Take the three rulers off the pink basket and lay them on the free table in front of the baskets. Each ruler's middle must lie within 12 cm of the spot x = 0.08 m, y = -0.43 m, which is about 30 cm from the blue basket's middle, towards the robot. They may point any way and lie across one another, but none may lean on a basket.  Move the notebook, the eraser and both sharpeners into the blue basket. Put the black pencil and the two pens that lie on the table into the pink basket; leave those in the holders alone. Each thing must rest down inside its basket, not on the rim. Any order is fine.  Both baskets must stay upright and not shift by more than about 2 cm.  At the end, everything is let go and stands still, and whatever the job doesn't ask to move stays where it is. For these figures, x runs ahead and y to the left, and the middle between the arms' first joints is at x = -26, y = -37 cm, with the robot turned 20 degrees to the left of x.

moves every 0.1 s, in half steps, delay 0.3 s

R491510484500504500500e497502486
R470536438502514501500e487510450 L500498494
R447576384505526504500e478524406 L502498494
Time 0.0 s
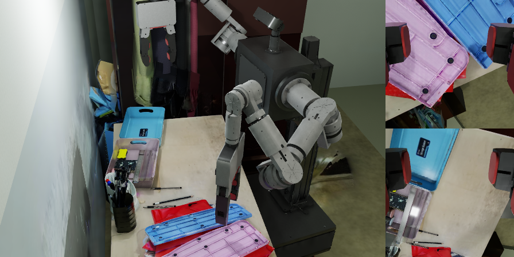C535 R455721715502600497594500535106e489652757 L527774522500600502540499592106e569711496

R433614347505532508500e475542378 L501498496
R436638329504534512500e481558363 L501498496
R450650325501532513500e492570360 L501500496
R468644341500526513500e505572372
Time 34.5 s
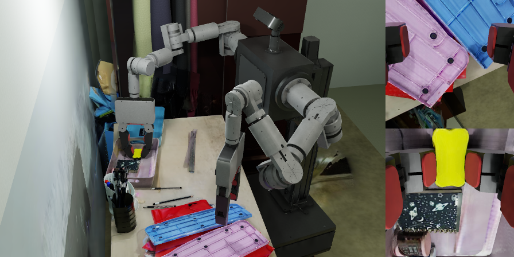C535 R429813650499599485600501496035e475707718 L527774522500600502539499592106e569711496

R500500500500500500495
R499494502500500500495
R500492500500500500495
R500498500500500500496
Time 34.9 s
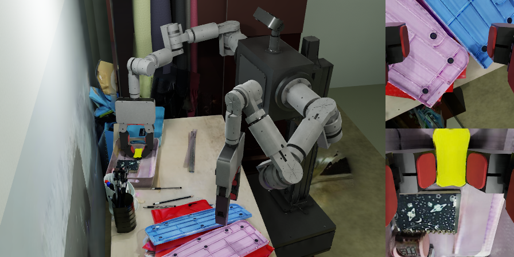C535 R430813650499599485600501497020e475707718 L527774522500600502539499592106e569711496

hold
hold
R499488502
R499478502500500500509
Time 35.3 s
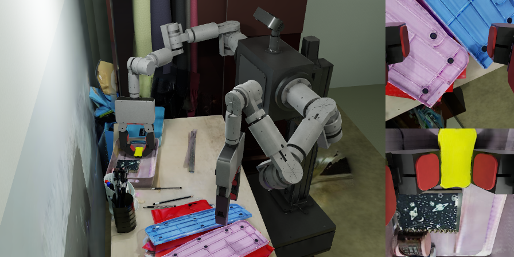C535 R429813650499599485600501496011e474707718 L527774522500600502539499592106e569711496

R500474500
R500474500
R500474500
R499476502
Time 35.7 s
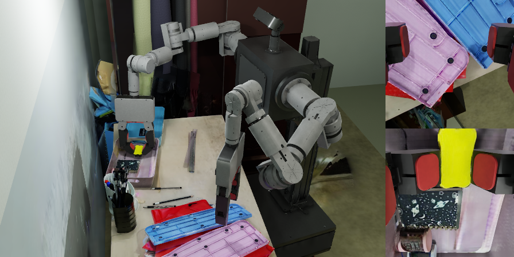C535 R429810650498599485600501497011e474705718 L527774522500600502539499592106e569711496

R499474502
R499474502
R499474502
R502474501497500501500
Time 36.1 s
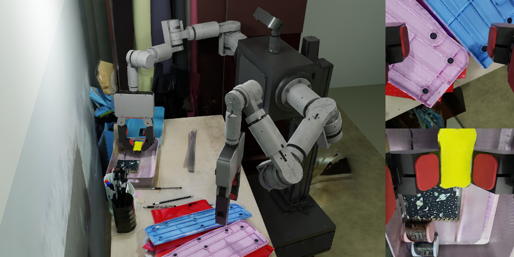C535 R429804651498599485600501496011e475702718 L527774522500600502539499592106e569711496

R501474503e493492519
R498476506
R499474502
R501474503
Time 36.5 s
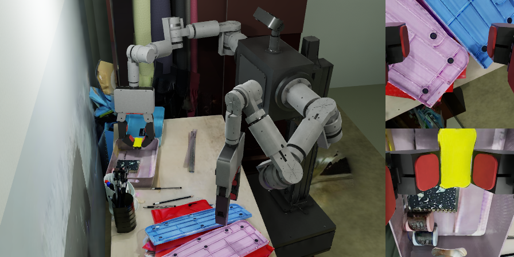C535 R429799650498599484600501497010e474699719 L527774522500600502539499592106e569711496

R500474504498500499500
R499474502
R499474502497502501500
R501474503e494490515
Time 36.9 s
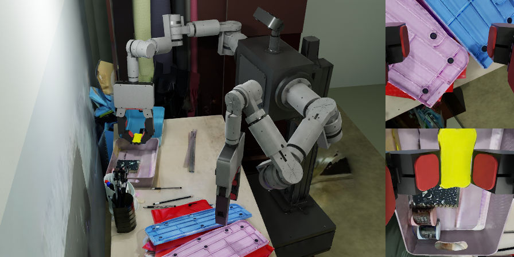C535 R429793652498599484600501496010e474697720 L527774522500600502539499592106e569711496

R500476504
R499476502
R499486502
R500496500
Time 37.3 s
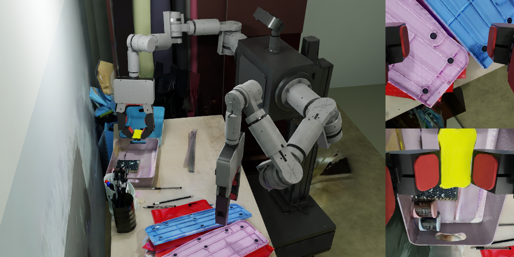C535 R429788652497598482600502496009e474694722 L527774522500600502539499592106e569711496

hold
hold
R502500505e496500509
R504502523504500500500e496490516
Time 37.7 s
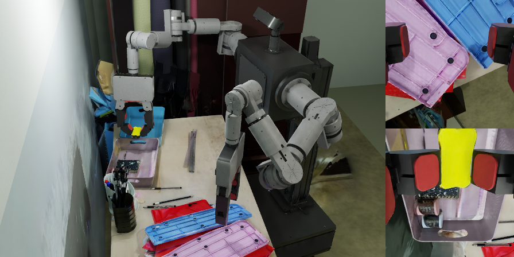C535 R428785653497598482600502495009e474692723 L527774522500600502539499592106e569711496

R507504545511504500500e499476519
R511506566515508499500e499466525
R513508586518510498500e501458530
R514506599520514497500e504454529
R514504606521518495500e507454526
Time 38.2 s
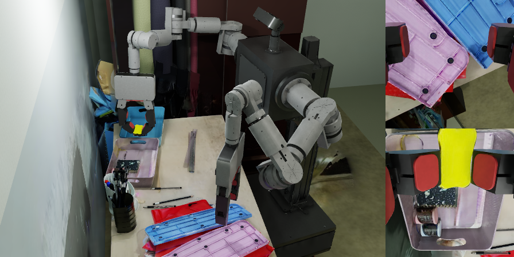C535 R430786659498599488600502494008e474689725 L527774522500600502539499592106e569711496

R514502599517518496500e507458526
R513500580512516496500e505466526
R510498548508512496500e504480512
R504498518e503492503
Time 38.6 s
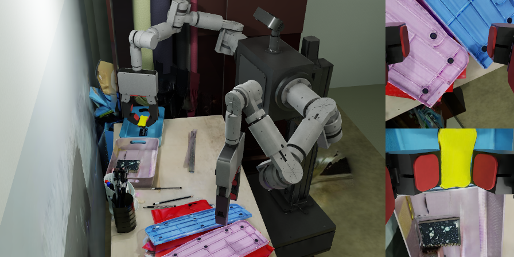C535 R433787681500600503599501484008e474680731 L527774522500600502539499592106e569711496

hold
hold
hold
hold
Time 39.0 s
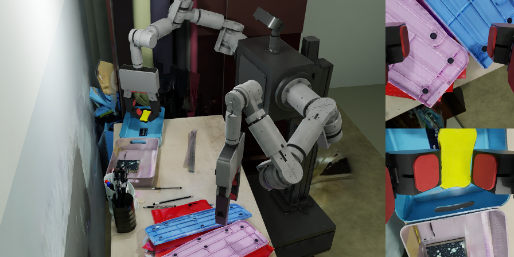C535 R435787690502600508597500477008e475676734 L527774522500600502539499592106e569711496

R500512500
R497522501
R497526501
R499526502
R499526502
R499526502
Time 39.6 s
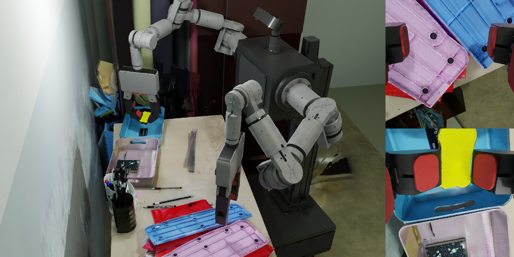C535 R435790689502600508597500477007e475677734 L527774522500600502539499592106e569711496

R499528504
R499528504
R499526502
R499526502
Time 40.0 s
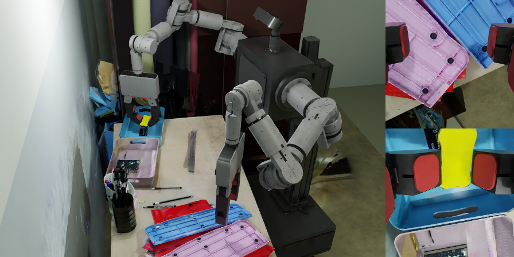C535 R435795690502600508597500477007e474680735 L527774522500600502539499592106e569711496

R499526502
R499526504
R497526503
R497528501
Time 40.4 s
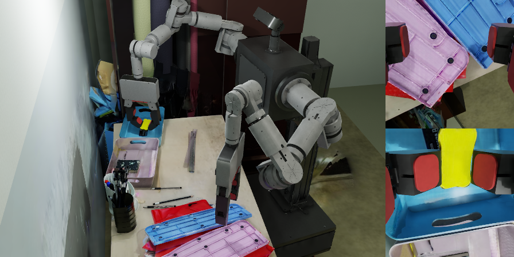C535 R434801690502600508597500477007e472682736 L527774522500600502539499592106e569711496

R499528502
R499526502500502500500
R499514502500502500540
R499502502500500500540
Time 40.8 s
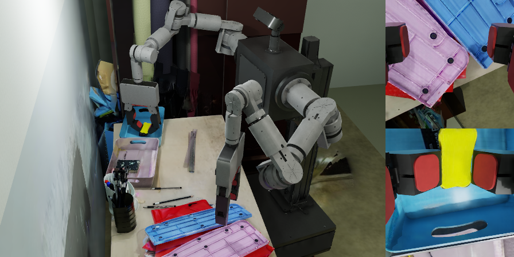C535 R434807690502600508597500477007e472685736 L527774522500600502539499592106e569711496

R499498502500500500540
R500498500500500500540
R500498500500500500539
R500498500500500500536
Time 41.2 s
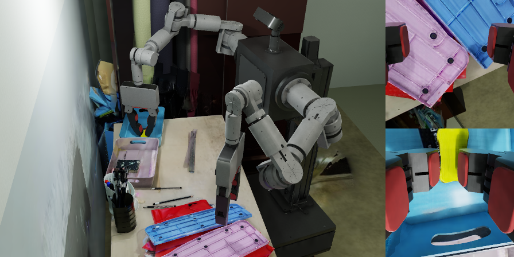C535 R434809691502600508597500476054e471686736 L527774522500600502539499592106e569711496

R500488500500500500508
R500476500
R500474500
R500474500
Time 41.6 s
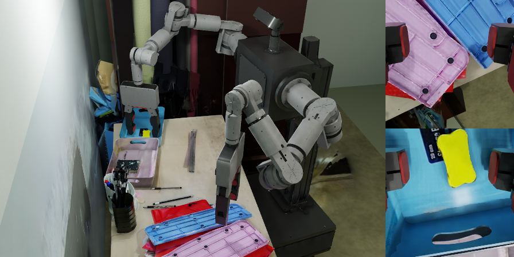C535 R434809691502600508597500476106e471686736 L527774522500600502539499592106e569711496

R500474500
R500474500
R502474501
R500474500
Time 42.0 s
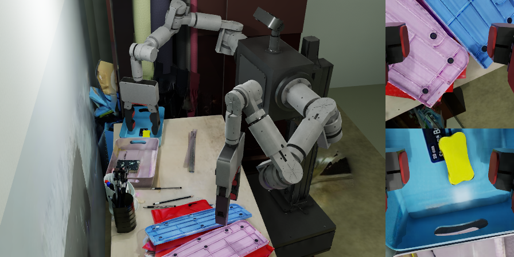C535 R434803691502600508597500475106e472683736 L527774522500600502539499592106e569711496

R500474500
R500474500
R500474500
R502474501
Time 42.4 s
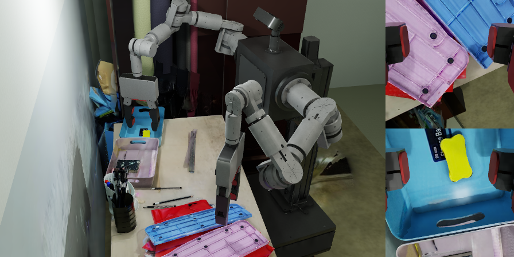C535 R433798691502600508597500475106e473681736 L527774522500600502539499592106e569711496

R503474499
R500474500
R500476500
R500476500
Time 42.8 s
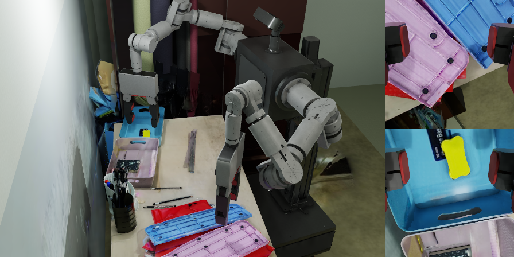C535 R434793691502600508597500475106e474678736 L527774522500600502539499592106e569711496

R501484498
R503496499
R502500501
hold
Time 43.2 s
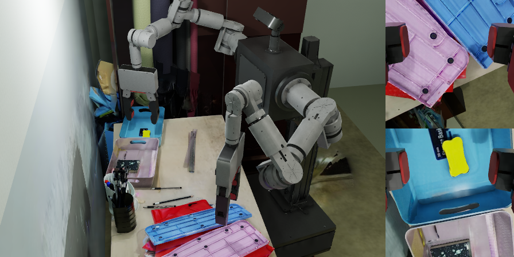C535 R433787691502600508597500475106e475676735 L527774522500600502539499592106e569711496

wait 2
R499500497500502500500e501500498
R498500493501506503500e500502494
R497502486502510505500e502504490
R493504478502514507500e502506484
R491506473501518509500e501508479
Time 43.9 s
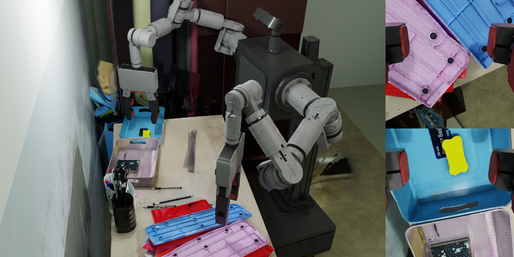C535 R433787691501600508597501474106e475676735 L527774522500600502539499592106e569711496

R489504466500522511500e503510475
R490504458500524513500e505514470
R490506452500528513500e505516463
R490506447497530514500e508518460
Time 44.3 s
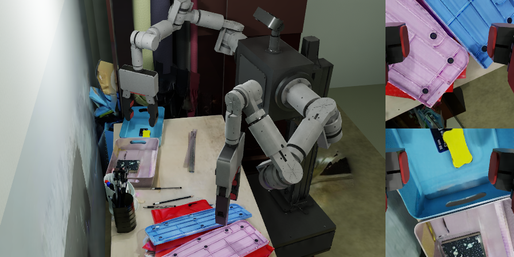C535 R432788686497600509593506463106e475678731 L527774522500600502539499592106e569711496

R492504441496532516500e508518462
R496504437494534515500e511518459
R500504432492536516500e512518462
R501502430490536515500e511520464
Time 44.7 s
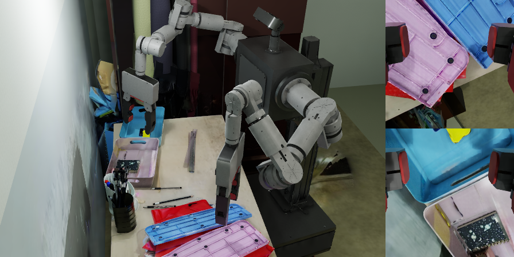C535 R430789676489599509581515444106e477681724 L527774522500600502539499592106e569711496

R503500429488536515500e514520463
R508500428486536514500e515518465
R510498429485534511500e515518467
R511496431483532511500e516518468
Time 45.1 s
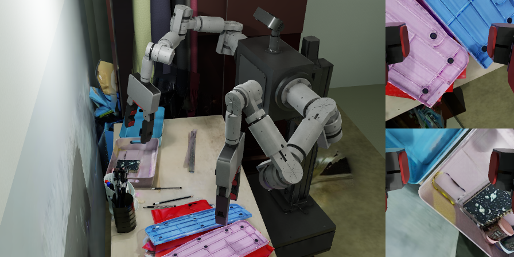C535 R430789661479598507561519423106e479685715 L527774522500600502539499592106e569711496

R514496435483532511500e515518471
R514496439484530509500e518518470
R517496444485526507500e517516472
R515496450485524505500e516512474
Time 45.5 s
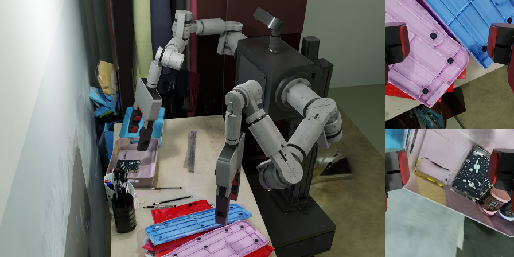C535 R432788646472596502537513408106e482689708 L527774522500600502539499592106e569711496

R514496458488520504500e517510477
R513496466490516503500e513508482
R508498478493512502500e509506486
R505500487496508500500e505504491
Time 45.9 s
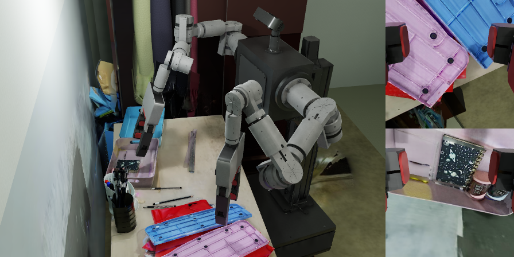C535 R435787634467594497519503402106e485692703 L527774522500600502539499592106e569711496

R502500494e504502495
hold
hold
hold
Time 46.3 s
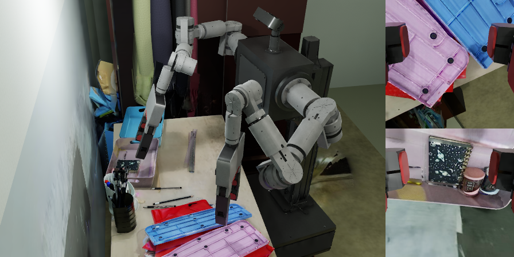C535 R437787630465594495511499401106e487693701 L527774522500600502539499592106e569711496

hold
R494508500
R485516499501500503500
R484520498
R484520498499500502500
R484520498499500504500
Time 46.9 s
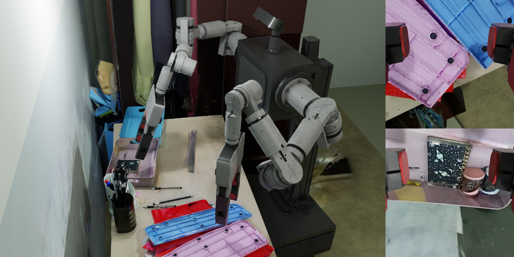C535 R436788629465594495510499401106e487694701 L527774522500600502539499592106e569711496

R485520499
R483520500501500503500
R484518498
R485520499501502503500
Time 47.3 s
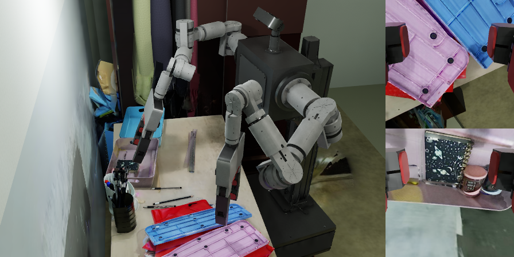C535 R433792629463593495511499401106e487696700 L527774522500600502539499592106e569711496

R485522499
R488522498
R492522499499500502500e497526501
R496524500e494528504
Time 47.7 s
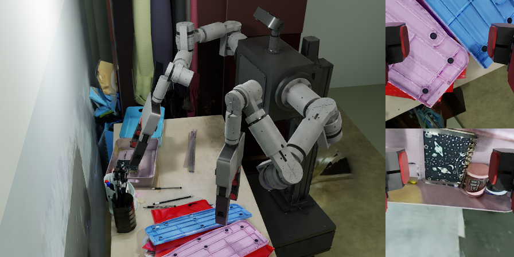C535 R429797629462592496510499400106e488699699 L527774522500600502539499592106e569711496

R496526500
R496526500
R497526501
R497526501
